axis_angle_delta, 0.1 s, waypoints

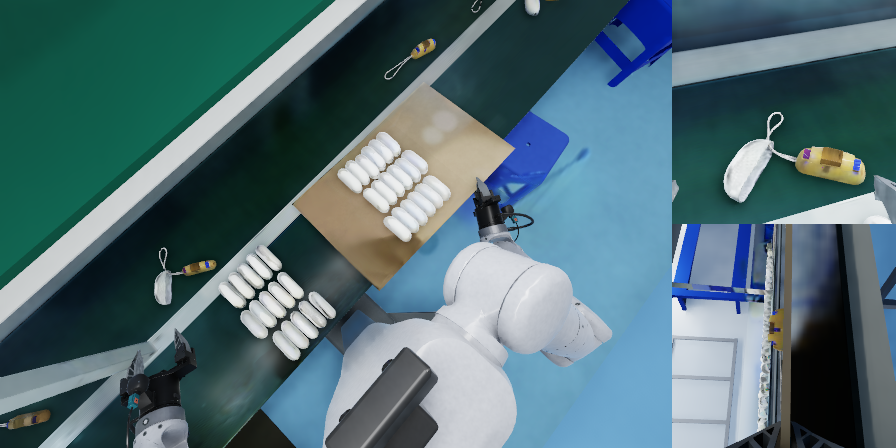R 76 -585 34, 79 -61 -9, -10 1 -99, 3. L 363 294 227, 81 -22 -54, -27 -96 -1, 83. Camera 164 -44 927, 15 -16 -98, -73 -69 0

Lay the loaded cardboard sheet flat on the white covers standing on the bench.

right position: 0.0 0.0 2.5; rotation: -0.24 0.95 0.20 0.5; gripper: 0.0
